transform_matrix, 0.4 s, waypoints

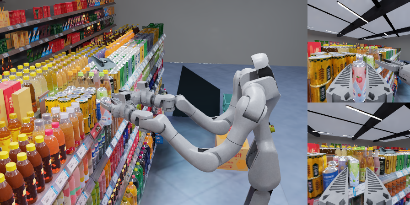R 602 -183 123, 95 -32 0, -32 -95 0, 65. L 602 9 139, 76 -64 0, -64 -76 0, 53. Base. Camera 55 1575 733, 17 -92 -34, -98 -18 0
right matrix: 0.005 -0.320 0.947 0.602 0.001 -0.947 -0.320 -0.183 1.000 0.003 -0.004 0.123; gripper: 0.065
left matrix: -0.001 -0.644 0.765 0.602 -0.002 -0.765 -0.644 0.009 1.000 -0.002 -0.001 0.139; gripper: 0.053
base: 0.000 0.000 0.000

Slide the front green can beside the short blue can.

right matrix: 0.002 -0.377 0.926 0.608 -0.006 -0.926 -0.377 -0.172 1.000 -0.004 -0.004 0.123; gripper: 0.066
left matrix: -0.001 -0.645 0.765 0.602 -0.002 -0.765 -0.645 0.026 1.000 -0.003 0.000 0.139; gripper: 0.046
